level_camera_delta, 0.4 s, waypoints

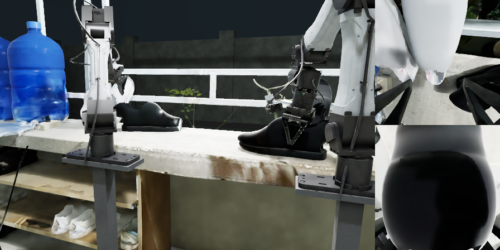R 312 187 817, -15 99 6, 51 3 86, 98. L -333 81 1256, 2 87 49, 97 9 -21, 98. Camera 241, 0 18 98, 100 0 0

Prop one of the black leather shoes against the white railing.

R498500503502499500501 L501460492508502498501
